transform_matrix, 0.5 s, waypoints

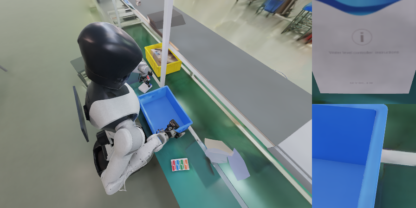R 358 -244 219, 97 13 -22, 13 -99 -1, 120. L 352 419 52, 0 0 -100, 39 -92 0, 120. Camera 50 -426 1054, 25 46 -85, 88 -47 0
right matrix: 0.222 0.130 0.966 0.358 0.021 -0.991 0.129 -0.244 0.975 -0.008 -0.223 0.219; gripper: 0.120
left matrix: 0.920 0.392 0.003 0.352 0.392 -0.920 -0.002 0.419 0.002 0.003 -1.000 0.052; gripper: 0.120

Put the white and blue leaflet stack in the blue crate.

left matrix: 0.922 0.388 -0.002 0.350 0.388 -0.922 -0.001 0.419 -0.002 0.000 -1.000 0.031
